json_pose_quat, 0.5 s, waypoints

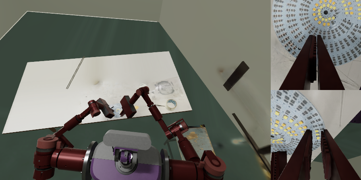R 424 105 19, -25 44 -87, -87 -50 -1, 9. L 450 189 18, 28 -33 -90, -77 -64 0, 0. Camera -92 -26 1171, 56 3 -83, 10 -99 3
{"right": {"position": [0.424, 0.105, 0.019], "rotation": [0.133, -0.837, 0.481, 0.223], "gripper": 0.009}, "left": {"position": [0.450, 0.189, 0.018], "rotation": [0.094, 0.883, -0.413, 0.202], "gripper": 0.000}}

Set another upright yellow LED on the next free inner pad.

{"right": {"position": [0.428, 0.105, 0.030], "rotation": [0.148, -0.802, 0.538, 0.213], "gripper": 0.006}, "left": {"rotation": [0.095, 0.883, -0.413, 0.202]}}
